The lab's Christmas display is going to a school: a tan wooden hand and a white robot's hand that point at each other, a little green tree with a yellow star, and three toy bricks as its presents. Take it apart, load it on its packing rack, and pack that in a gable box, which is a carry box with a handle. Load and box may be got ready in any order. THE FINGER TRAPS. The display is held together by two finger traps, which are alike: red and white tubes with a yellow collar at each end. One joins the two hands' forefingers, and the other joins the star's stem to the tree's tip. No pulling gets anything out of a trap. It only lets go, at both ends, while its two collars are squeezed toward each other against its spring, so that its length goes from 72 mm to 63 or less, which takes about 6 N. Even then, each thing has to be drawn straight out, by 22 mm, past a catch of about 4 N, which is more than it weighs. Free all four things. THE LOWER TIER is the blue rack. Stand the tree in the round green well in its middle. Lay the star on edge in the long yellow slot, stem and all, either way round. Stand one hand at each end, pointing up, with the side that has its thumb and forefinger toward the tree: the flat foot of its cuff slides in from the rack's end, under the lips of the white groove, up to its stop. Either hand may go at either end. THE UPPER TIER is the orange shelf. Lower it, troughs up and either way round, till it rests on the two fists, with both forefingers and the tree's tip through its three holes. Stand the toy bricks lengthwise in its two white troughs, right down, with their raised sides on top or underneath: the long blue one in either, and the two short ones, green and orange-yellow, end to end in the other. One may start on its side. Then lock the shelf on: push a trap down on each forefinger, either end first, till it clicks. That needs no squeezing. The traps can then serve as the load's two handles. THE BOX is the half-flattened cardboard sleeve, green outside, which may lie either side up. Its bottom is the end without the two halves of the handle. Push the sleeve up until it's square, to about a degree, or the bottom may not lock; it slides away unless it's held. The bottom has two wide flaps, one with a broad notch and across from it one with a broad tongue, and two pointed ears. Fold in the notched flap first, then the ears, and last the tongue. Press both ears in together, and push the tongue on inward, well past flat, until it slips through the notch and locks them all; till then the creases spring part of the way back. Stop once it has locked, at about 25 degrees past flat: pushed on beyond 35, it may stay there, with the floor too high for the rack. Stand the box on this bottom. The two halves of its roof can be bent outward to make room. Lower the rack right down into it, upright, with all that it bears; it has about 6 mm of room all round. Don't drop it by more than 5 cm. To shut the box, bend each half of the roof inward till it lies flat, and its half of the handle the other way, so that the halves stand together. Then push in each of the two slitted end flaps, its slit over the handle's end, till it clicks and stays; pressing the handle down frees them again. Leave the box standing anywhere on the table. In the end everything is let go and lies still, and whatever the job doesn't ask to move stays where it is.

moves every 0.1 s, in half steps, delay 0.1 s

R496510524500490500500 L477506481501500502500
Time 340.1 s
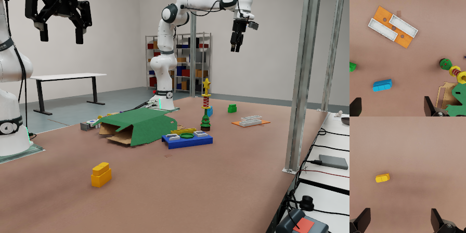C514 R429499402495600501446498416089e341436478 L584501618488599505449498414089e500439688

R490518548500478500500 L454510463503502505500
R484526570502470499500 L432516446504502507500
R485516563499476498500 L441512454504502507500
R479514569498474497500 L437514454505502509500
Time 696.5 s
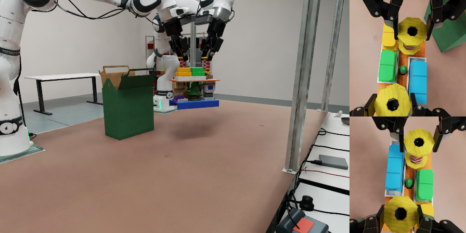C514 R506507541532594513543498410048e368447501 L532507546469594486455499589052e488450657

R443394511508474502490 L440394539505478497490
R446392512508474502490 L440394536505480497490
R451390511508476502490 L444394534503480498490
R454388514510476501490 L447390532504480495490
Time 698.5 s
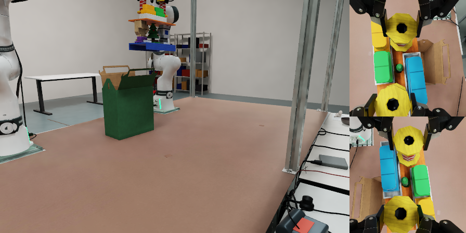C514 R461443545522594525575501433048e348437498 L480444563478596481424495565052e478441673

R417512529510496496490 L428510516
R416514531511498498490 L423510516
R423512528511498498490 L427510514
R422512529512500497490 L422510515495500499490
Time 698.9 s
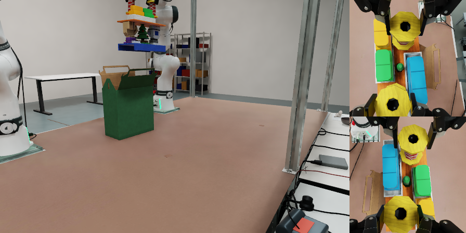C514 R447444548521595525576500435048e334434496 L468445566477595481424494565052e477438679

R418510531512502497490 L421508516493500497490
R424510530513502499490 L427506514493498497490
R421510532512502500490 L423508516492498498490
R419512533512500500490 L420512518492500498490
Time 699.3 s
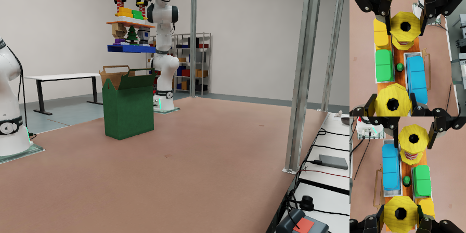C514 R434445550522595524576499435048e321434495 L455446569476595481424494565052e478437684

R438510529512500500490 L439510516492500498490
R468528531508500502490 L469532519489500502490e573492561
R496542533504500507490 L498552520484500505490e608496581
R520560537502500511490 L515574528482500509490
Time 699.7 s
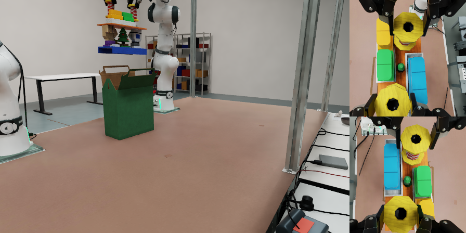C514 R424448553521595523576499435048e313434495 L446449570477595479423495564052e482436689

R533570539498500513490 L524590539481504514490
R541568536496502512490 L524590544481504514490
R542560531495502510490 L516580546481506511490
R538548524495502508490 L510566543481504507490
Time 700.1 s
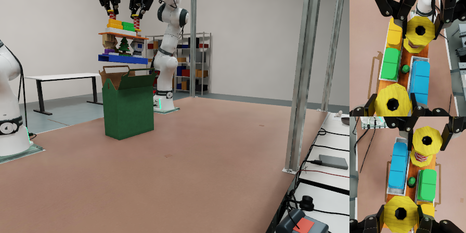C514 R426458558515597520576502435048e316434496 L450461572470592474423493563052e496437700

R531526516 L505538532484504500490
R526516512498502504490 L503528524485502498490
R524512509 L503522517484500496490
R524510509499502503490 L503520512484500493490e536518536
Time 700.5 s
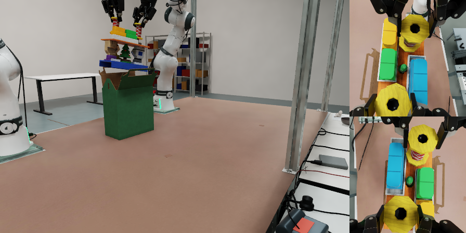C514 R428465561511598517576502435049e320434497 L451469577464589472425490565052e507439707

R524510509499500503490 L503520512484500493490e535518535
R524510509 L504516514485500495490
R522508510499500503490 L504514514485500495490
R522506510 L504512514485500495490
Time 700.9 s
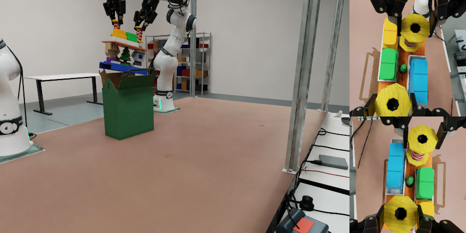C514 R429468561510598515576503435049e322434498 L452473577463588470424491565052e510441710

R522506510498502501490 L505512511487502494490
R521502508 L504506510487502494490
R522496505 L504502507489500493490
R521492504 L503498505489500493490
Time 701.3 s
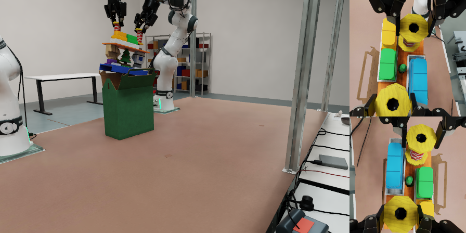C514 R429470562509599514576502435049e323434498 L452475578462587469425490565052e513442712

R521490504 L504496502488500491490
R521490504 L504494502488500491490
R521490504 L504494502488500491490
R519490505 L502494503489500490490
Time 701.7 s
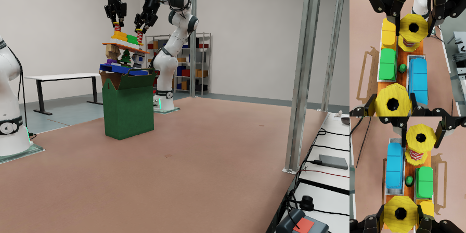C514 R429470562509599513576502435049e323434498 L452475579462587468425490565052e513442712

R519490505 L502494503489500490490
R518492506 L502494503490500492490
R516492504 L500494504490500492490
R515492505 L500494504490500492490
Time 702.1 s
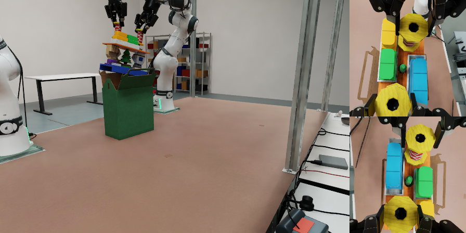C514 R430470562509599513575502434049e324434498 L453475578462587468424491565052e513442712

R515492505 L498494504490500492490
R515490505 L498494504490500492490
R515490505 L498494504490500492490
R514492503 L498494504490502492490
R512494504 L498492504489502493490
R511494503 L496492505490500495490
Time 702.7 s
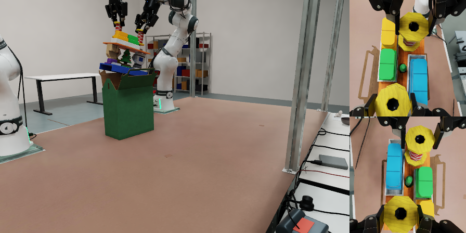C514 R431469562509599513575502434049e324434498 L453476579463587468424491565052e513442712

R509494504 L495492503490500495490
R509494504 L496492500491500494490
R509494504 L496494500491500494490
R508494502 L496494500491500494490
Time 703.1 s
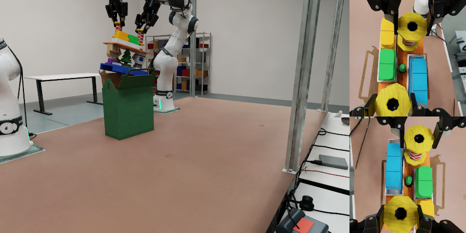C514 R431469562509599513575502434049e324434498 L453475579463587467424492565052e514443713

R508494502 L496494500491500494490
R508494502 L496494500491500494490
R508494502 L496494500491500494490
R508494502 L496494500492500495490
R508494502 L496494500493500497490
R507496503 L497494499
R503498505 L498496497
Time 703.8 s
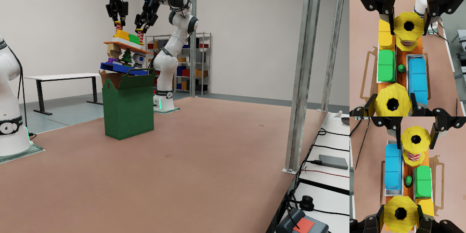C514 R432469562509599514575502434049e325434498 L453475579464587466424495565052e514443714

R500500504 L498496497
R499500505 L496496498
R499500505 L495496496
R499500503 L495496496
R499500503 L495496496
L495496496
R498510504 L493506497496500498490
R496522505502500499490 L493516497498502497490
